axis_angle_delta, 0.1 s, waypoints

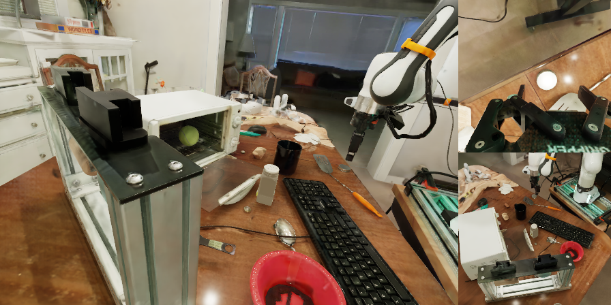R 283 -253 58, -1 0 -100, 21 98 0, 84. Camera 466 588 384, 28 -85 -45, -93 -36 11

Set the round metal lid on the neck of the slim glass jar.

position: 0.0 0.0 -0.2; rotation: 0.00 0.00 1.00 2.8; gripper: 5.8
